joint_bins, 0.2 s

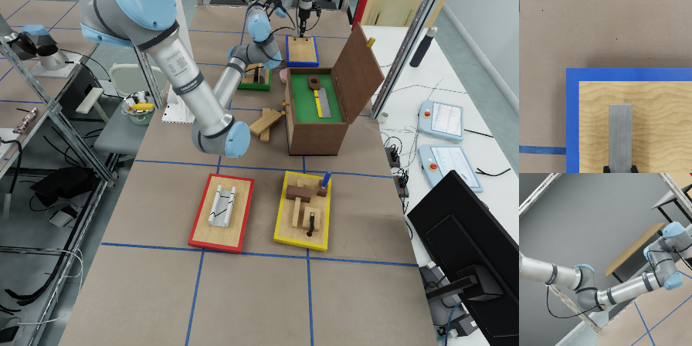R joints 36 -46 101 -11 123 67, 337 93 495, -11 98 -16, 73 -3 -69, 63. L joints -70 -106 -73 -110 -132 -29, 612 652 82, 0 1 -100, 2 -100 -1, 20. Camera 415 -1131 1006, -2 57 -82, 100 5 1

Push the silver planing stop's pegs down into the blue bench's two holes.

128 128 128 128 128 128 181 128 128 129 127 128 128 1
